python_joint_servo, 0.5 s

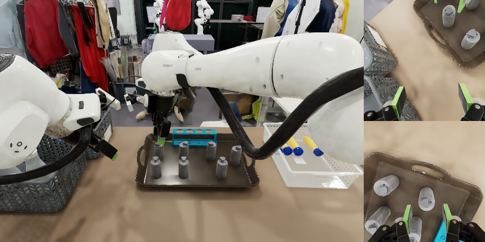R joints 22 50 27 -56 -13 107 -67, 611 84 96, -6 13 -99, 93 36 0, 54. L joints -20 -20 0 -156 -2 168 16, 478 228 142, 48 -20 -85, -52 -85 -9, 85. Camera -17 0 532, 86 0 -51, 1 -100 0
right.servo_j([0.381, 0.873, 0.470, -0.971, -0.234, 1.861, -1.168])
right.gripper.move(0.054)
left.servo_j([-0.356, -0.357, 0.003, -2.724, -0.032, 2.930, 0.271])
left.gripper.move(0.085)

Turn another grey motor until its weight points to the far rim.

right.servo_j([0.389, 0.880, 0.464, -0.962, -0.234, 1.859, -1.169])
